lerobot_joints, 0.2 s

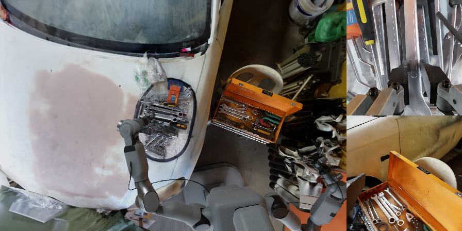R joints -124 55 121 119 66 -33 -56, 300 -457 132, 90 35 -26, 36 -93 -1, 100. L joints 109 44 -71 -54 -48 -34 81, 606 381 100, 24 -33 -91, -82 42 -38, 15. Camera 514 274 1492, 5 -1 -100, -16 -99 0
{"right_j1.pos": -123.9, "right_j2.pos": 54.8, "right_j3.pos": 120.5, "right_j4.pos": 119.0, "right_j5.pos": 66.1, "right_j6.pos": -33.4, "right_j7.pos": -56.1, "right_grip.pos": 100, "left_j1.pos": 109.4, "left_j2.pos": 44.3, "left_j3.pos": -71.3, "left_j4.pos": -53.9, "left_j5.pos": -48.2, "left_j6.pos": -33.6, "left_j7.pos": 80.8, "left_grip.pos": 15}

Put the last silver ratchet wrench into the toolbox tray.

{"right_j1.pos": -123.9, "right_j2.pos": 54.8, "right_j3.pos": 120.5, "right_j4.pos": 119.0, "right_j5.pos": 66.1, "right_j6.pos": -33.4, "right_j7.pos": -56.1, "right_grip.pos": 100, "left_j1.pos": 109.2, "left_j2.pos": 44.3, "left_j3.pos": -71.3, "left_j4.pos": -54.0, "left_j5.pos": -48.1, "left_j6.pos": -33.6, "left_j7.pos": 80.6, "left_grip.pos": 0}
